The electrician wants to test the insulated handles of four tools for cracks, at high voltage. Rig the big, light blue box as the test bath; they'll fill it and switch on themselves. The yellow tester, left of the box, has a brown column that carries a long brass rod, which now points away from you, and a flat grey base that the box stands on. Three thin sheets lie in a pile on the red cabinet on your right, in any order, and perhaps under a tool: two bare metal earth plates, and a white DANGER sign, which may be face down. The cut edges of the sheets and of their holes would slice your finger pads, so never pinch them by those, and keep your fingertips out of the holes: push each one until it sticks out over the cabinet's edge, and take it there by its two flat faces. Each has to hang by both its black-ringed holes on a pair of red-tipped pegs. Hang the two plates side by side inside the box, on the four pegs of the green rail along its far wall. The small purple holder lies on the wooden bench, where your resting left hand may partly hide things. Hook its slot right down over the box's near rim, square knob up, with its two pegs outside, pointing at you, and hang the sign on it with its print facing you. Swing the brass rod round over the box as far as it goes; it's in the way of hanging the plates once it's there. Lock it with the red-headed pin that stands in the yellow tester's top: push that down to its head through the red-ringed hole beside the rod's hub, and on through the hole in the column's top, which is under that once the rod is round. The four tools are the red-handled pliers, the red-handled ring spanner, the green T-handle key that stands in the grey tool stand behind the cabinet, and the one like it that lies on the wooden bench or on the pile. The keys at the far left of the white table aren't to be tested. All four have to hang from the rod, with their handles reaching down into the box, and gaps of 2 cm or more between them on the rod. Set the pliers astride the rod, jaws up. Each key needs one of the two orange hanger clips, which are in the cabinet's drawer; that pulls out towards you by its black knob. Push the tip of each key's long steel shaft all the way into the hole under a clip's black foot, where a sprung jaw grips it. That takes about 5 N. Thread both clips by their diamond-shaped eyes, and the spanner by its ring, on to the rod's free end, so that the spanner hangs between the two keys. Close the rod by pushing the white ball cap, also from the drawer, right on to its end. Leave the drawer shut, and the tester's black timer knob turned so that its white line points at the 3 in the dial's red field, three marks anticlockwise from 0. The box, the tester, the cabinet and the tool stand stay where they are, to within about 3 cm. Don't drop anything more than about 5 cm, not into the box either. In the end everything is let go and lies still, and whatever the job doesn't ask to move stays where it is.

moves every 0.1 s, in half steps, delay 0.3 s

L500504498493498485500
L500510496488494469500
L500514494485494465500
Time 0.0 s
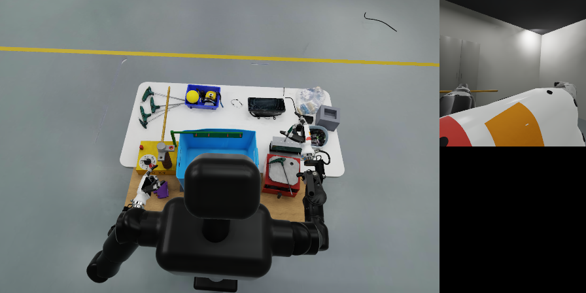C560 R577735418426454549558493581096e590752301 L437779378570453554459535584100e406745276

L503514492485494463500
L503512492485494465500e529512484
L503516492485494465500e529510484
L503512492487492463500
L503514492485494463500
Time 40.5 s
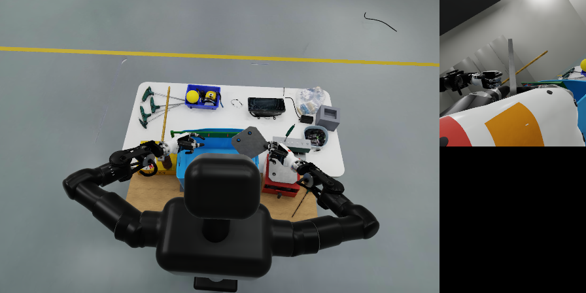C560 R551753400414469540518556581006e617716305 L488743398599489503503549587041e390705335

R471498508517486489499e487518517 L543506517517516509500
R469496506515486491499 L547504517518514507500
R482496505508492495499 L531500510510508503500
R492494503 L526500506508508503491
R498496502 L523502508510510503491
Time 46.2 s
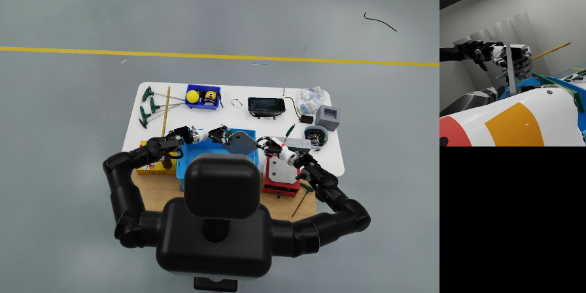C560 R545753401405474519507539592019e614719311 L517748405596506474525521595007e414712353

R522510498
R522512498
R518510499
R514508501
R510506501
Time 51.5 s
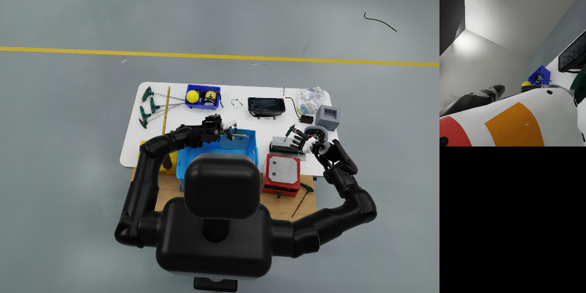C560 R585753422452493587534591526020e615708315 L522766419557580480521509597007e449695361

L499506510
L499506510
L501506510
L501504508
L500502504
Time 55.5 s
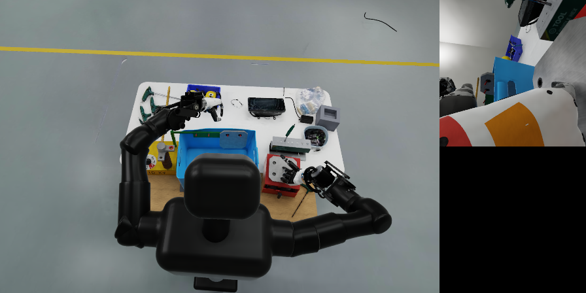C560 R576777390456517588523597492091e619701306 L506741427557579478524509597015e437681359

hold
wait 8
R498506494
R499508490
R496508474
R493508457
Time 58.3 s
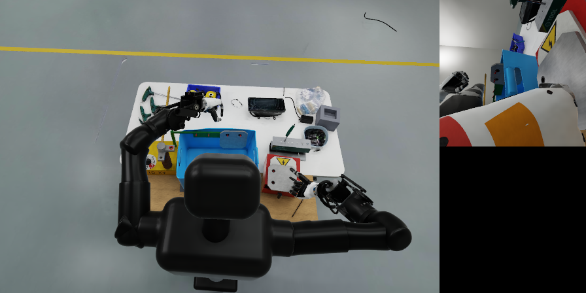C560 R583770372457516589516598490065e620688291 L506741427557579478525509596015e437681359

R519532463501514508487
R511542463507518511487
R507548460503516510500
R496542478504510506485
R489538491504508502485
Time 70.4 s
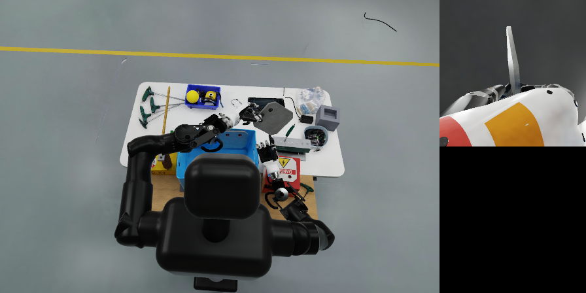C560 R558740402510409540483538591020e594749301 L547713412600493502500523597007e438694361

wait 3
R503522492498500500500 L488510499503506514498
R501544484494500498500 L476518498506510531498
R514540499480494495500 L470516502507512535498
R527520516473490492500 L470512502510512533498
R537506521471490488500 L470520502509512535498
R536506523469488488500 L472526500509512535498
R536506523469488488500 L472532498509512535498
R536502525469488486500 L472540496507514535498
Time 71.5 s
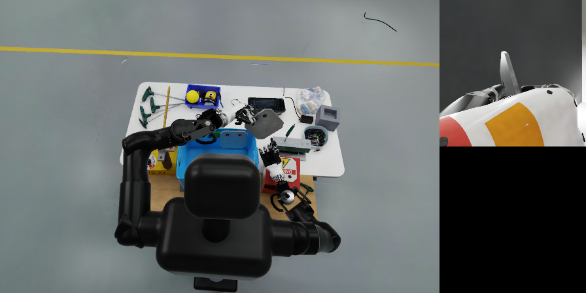C560 R562747403505416554481552583020e599746299 L541719411598520492504519598007e437686360

R536500525469488488500 L472548498507514535498e521468491
R538500525469490488500e532450506 L474556496507512535498e527470492
R534500525471490488500 L483550491508514533498
R534500523475490490500 L483556491508514531498
R525498516482494493500 L488544495505508520498
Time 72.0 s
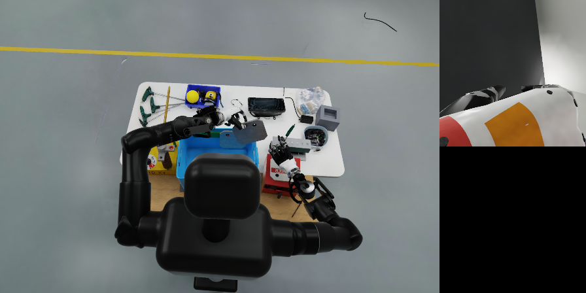C560 R571751409491437577479577561020e610732299 L532732411584551483510515598007e439679359

R521498516484494493500 L490538493503506518498
R519500513484494493500 L488542495503508520498e526492496
R521498514486496493500 L490540493503508516498e526492496
R515500511488496495500 L498524494503506512498
R511498509492498497500 L496520496503504510498
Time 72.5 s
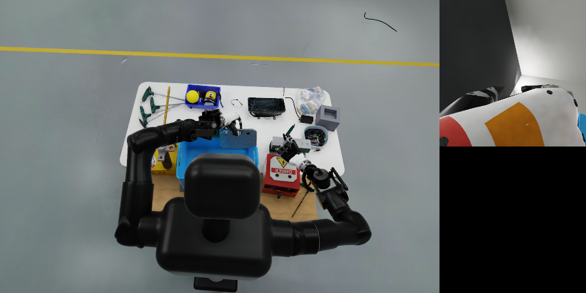C560 R578752414481454587481589542020e615724302 L527744410569570480515513598007e444677358

R511498509490496497500 L498512498502502506498
R513502509488496497500 L500504498
R515498511490498495500
R511500509490496495500
R511498509492496497500 Le508490495
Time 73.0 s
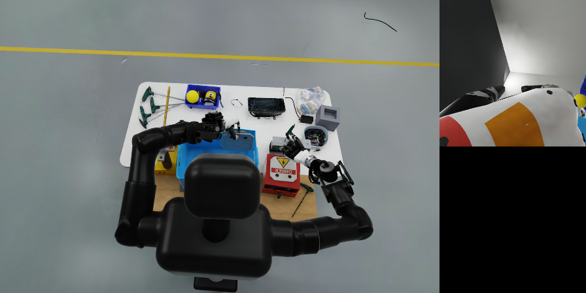C560 R581753416476465590483593532020e615720305 L525749410562576479518513598007e448677357

R511498509492498497500 Le510488495
R510500507492498495500 L504496500
R504498504e503482510
R502498502e504484506
R502496500
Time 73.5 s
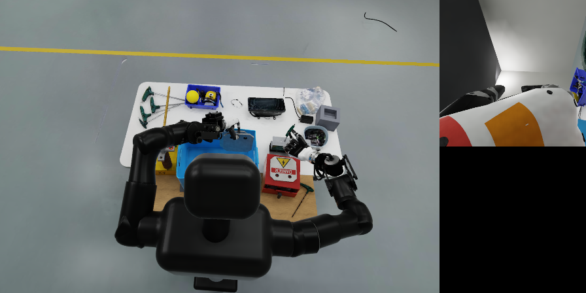C560 R584753418473473592485596524020e615718308 L525750409561576479518513598007e449676357

R502496500
hold
hold
hold
hold
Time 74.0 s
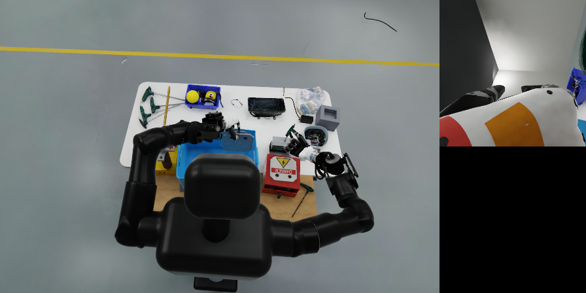C560 R585753418472474593486596523020e616716309 L525750409561576479518513598007e448675357

hold
L472510504
L445520510
L429526515
L429526515
L429526513
L429526513
L429526513
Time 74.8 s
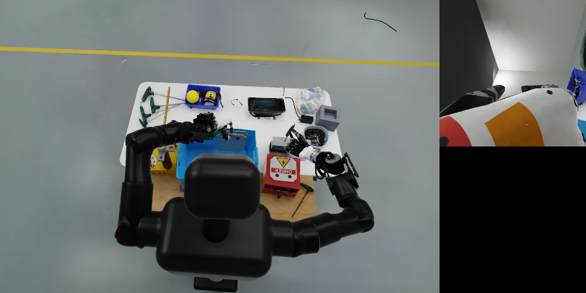C560 R585753418472474593486596523020e616715309 L516753411561576479519512597007e442675357

L429526513
L433526511
L455518507
L466514503
L468514504
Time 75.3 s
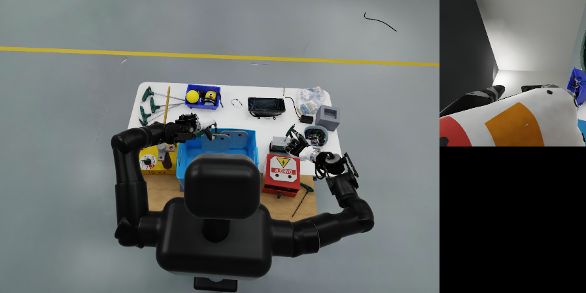C560 R585753418472474593486596523020e616715309 L498760415561576479518512598007e431677357

L464516503500498502498
L472512504
L478508502e480512499
L482508503e480512499
L480508503
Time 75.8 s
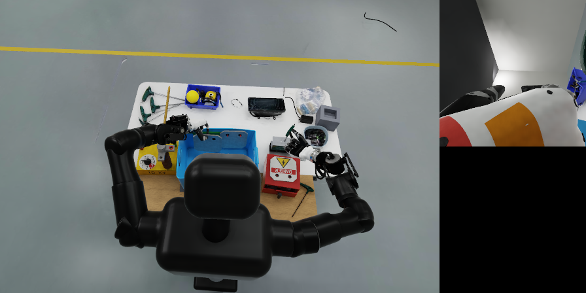C560 R585753418472474593486596523020e616715309 L490763416561576479518512598007e426679357

L484508501
L486506501
L484508501
L486506501
L492504501
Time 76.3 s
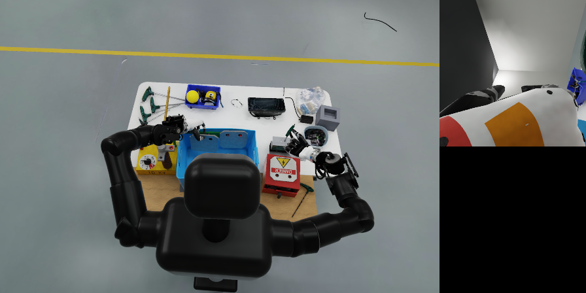C560 R585753418472474593486596523020e616715309 L486764417561576479518512598007e423680356

L496502500
hold
hold
hold
hold
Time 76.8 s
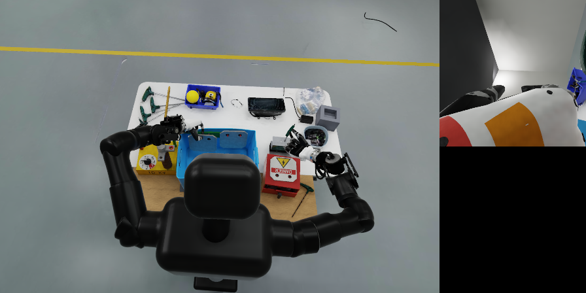C560 R585753418472474593486596523020e616715309 L484765417561576480517512598007e423681356

hold
L499504510
L501504520498498500498
L503502516
L505504510
L505504512
L505502508
L505502508
L505504510
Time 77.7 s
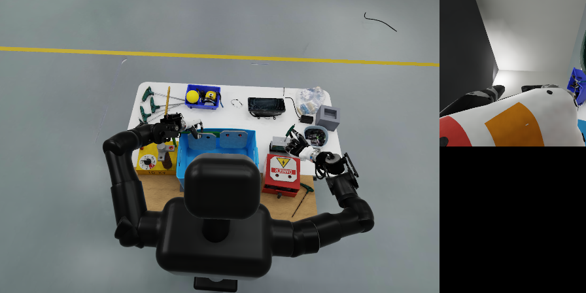C560 R585753418472474593486596523020e616715309 L484766421561576479516513598007e424683357

L503504508
L503504508
L503504510
L503504508
L504502504
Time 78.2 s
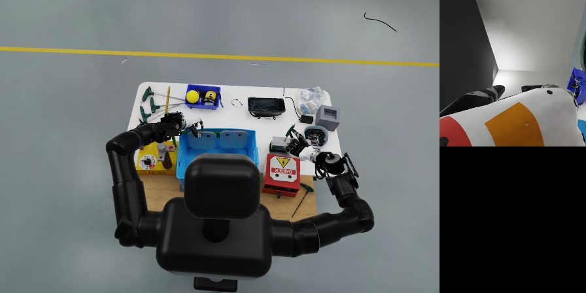C560 R585753418472474593486596523020e616715309 L484767423561576479516513598007e425684358

L504500500
L504498500
L504498500
hold
hold
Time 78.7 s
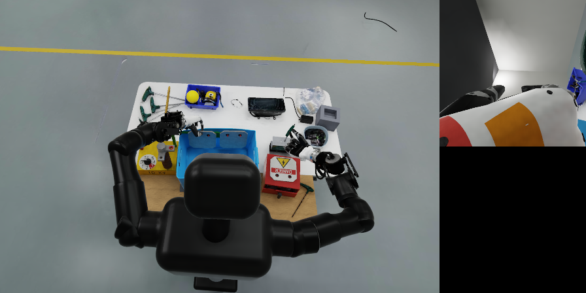C560 R585753418472474593486596523020e616715309 L484768424561576479516513598007e426686358

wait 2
R494518477493496491519 L498498500500500500514
R485536455485492483519 L496498500500500500514
R491532463487494485510 L496496502500500500507
R491532461487494485519 L496498500500500500509
R488542451484494479519 L496500500500500500508
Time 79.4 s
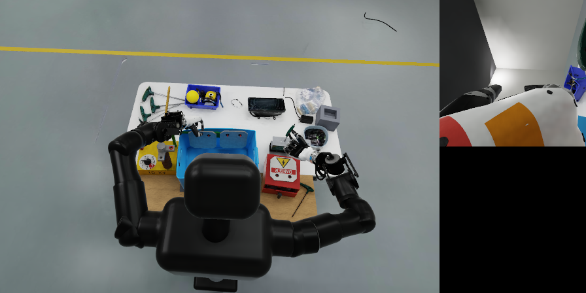C560 R583755415469478593489597520032e616714308 L484767424561576479516513598008e426686358

R491532461487496485510 L496500500500500502505
R491530461487494485520 L486478503
R488542451484492479519e506470494 L475454506
R491530463487494485510e504474500 L477460508
R490522467489494487519 L489452507
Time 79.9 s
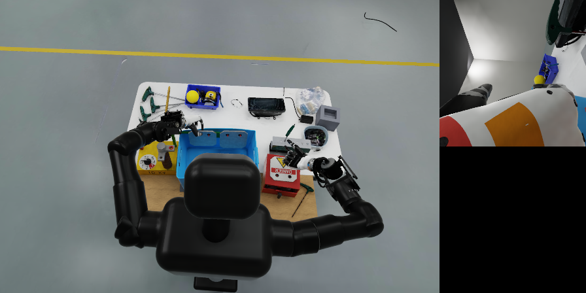C560 R580763405462494592503600508056e618709305 L483766424561576479517514598014e426685358

R489530459487494483518 L496440504
R489530461487494485508 L497440508
R493522479493496491508 L499450508
R497518490496498496507 L502456504
R496518494e499492510 L502460504
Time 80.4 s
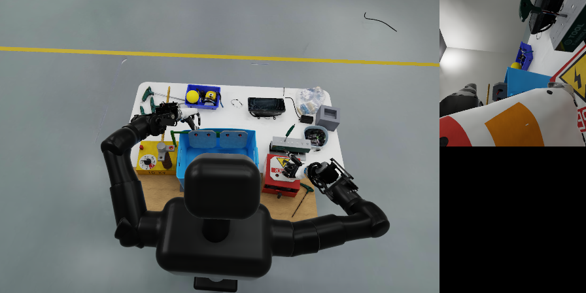C560 R577772395458512590518598496086e619705304 L481754426561577479517514598014e424678356

R496516494498498498500e499490510 L502468504
R500508498 L500474504
R502506498500500498500 L500480502
R500508498 L500484502
R498510496498500498500 L500486502
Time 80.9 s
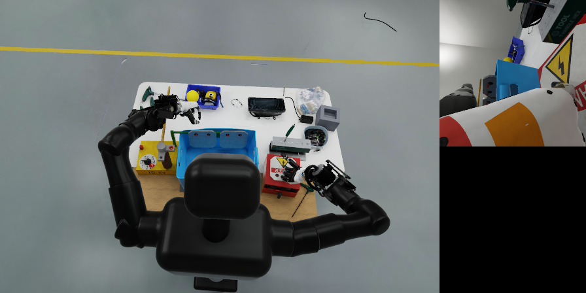C560 R576776392456516588521598493091e619704305 L481744426561577479517514598014e424674354

R498510496 L500488502
R498510498 L500494502
R500512498e497492510
R500512498e497492510
R502504502
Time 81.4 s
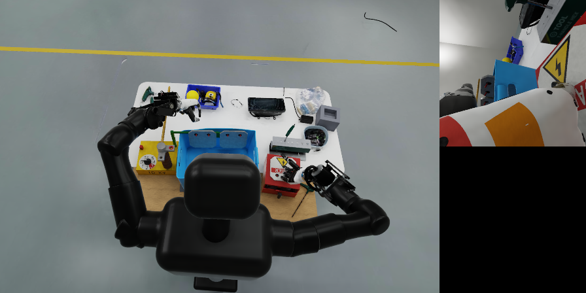C560 R576777392457516589522597493091e619704305 L482741427561577479517513598014e424672354

R502504500
hold
hold
hold
hold
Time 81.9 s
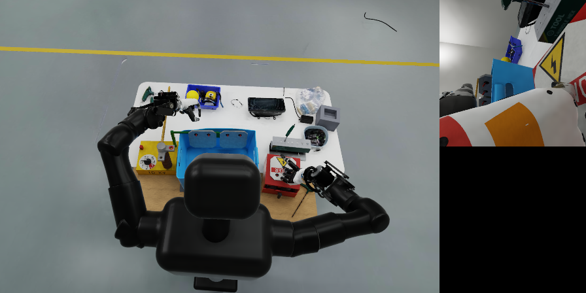C560 R576779391456516588522597493091e619703306 L482741427561577479516513598014e424672354

R500506494
R503510490
R506510472
R509510455
R512510447
R512510447
R514510447
R514510447
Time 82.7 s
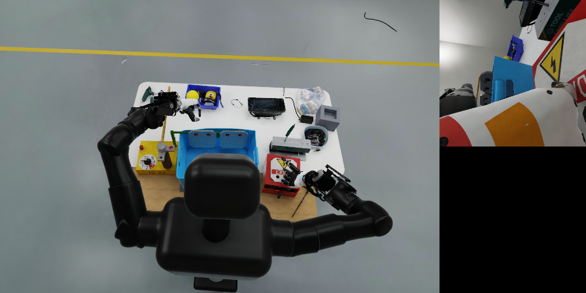C560 R577779387456515589522597495091e620701303 L482741427561577479516513598015e424672354

R514510447
R512510447
R509510459
R506510472
R504490478
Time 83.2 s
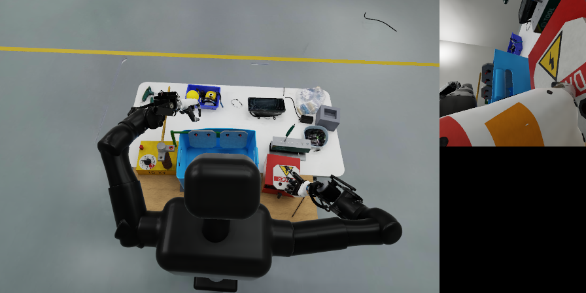C560 R579779376456514589522597495091e621696296 L482741427561577479516513598015e424672354

R504472478496502500500
R501472462506514504486
R498482444513524511486
R504510424511524515475
R511524427511522517482
